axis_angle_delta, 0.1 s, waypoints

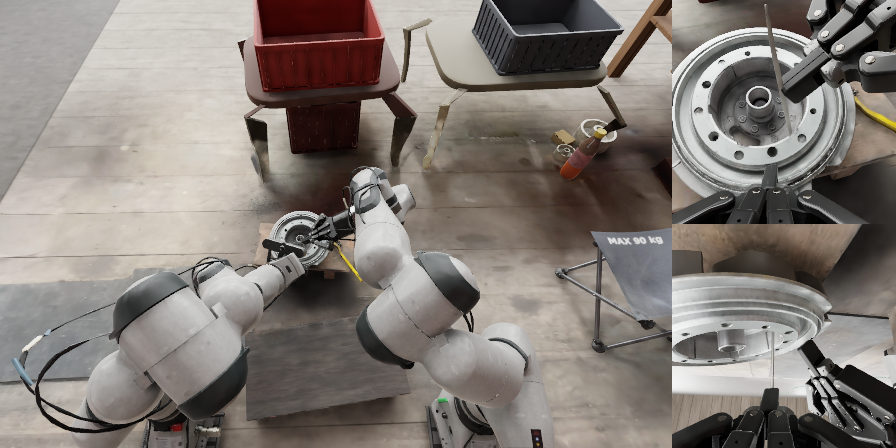R 446 69 194, -15 85 -50, -99 -17 0, 3. L 400 105 136, 64 -21 -74, -30 -95 1, 0. Camera -137 -19 1177, 55 0 -84, 1 -100 1

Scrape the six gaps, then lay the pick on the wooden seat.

right position: -0.4 -0.1 0.6; rotation: 0.48 0.87 0.07 0.8; gripper: 0.0
left position: -0.1 0.3 -0.5; rotation: 0.76 0.38 0.53 1.0; gripper: 0.0
